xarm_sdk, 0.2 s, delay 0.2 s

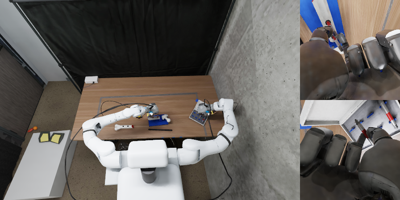R 469 -498 82, 18 -32 -93, -60 -79 15, 5, tips -55 -157 227, -54 -168 228, -30 -144 134, -9 -147 131, 10 -154 123. L 464 -46 128, 20 17 -97, 66 -75 1, 15, tips -58 155 221, -57 179 222, -30 153 127, -9 155 123, 10 161 115. Camera -190 -2 1392, 54 -2 -84, -5 -100 -1
right.set_servo_cartesian([468.5, -498.2, 82.4, 170.9, -19.5, -34.3])
right.set_gripper_position(44)
right.move_thumb(-55.0, -156.7, 226.7)
right.move_index(-54.0, -168.5, 228.2)
right.move_middle(-29.8, -144.2, 134.0)
right.move_ring(-9.2, -147.1, 130.7)
right.move_little(9.9, -153.6, 122.5)
left.set_servo_cartesian([463.7, -46.4, 127.7, 179.5, -14.9, 41.8])
left.set_gripper_position(134)
left.move_thumb(-58.0, 155.1, 221.1)
left.move_index(-56.9, 178.5, 222.3)
left.move_middle(-29.9, 153.2, 127.3)
left.move_ring(-9.0, 154.6, 123.4)
left.move_little(10.3, 160.6, 115.2)

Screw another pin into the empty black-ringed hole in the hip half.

right.set_servo_cartesian([462.9, -451.6, 104.0, 171.3, -16.7, -33.5])
right.set_gripper_position(22)
right.move_thumb(-55.1, -156.5, 226.8)
left.set_servo_cartesian([464.1, -46.6, 128.0, 179.6, -14.9, 42.0])
left.set_gripper_position(156)
